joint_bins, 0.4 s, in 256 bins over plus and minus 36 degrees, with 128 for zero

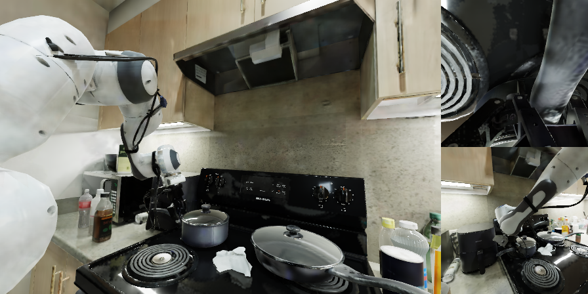R joints 20 31 -2 -98 -19 124 112, 646 141 51, 5 -30 -95, 99 14 0, 33. Camera -25 -296 326, 92 37 8, 37 -93 3

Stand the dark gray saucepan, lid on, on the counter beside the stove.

128 126 128 126 128 130 127 1
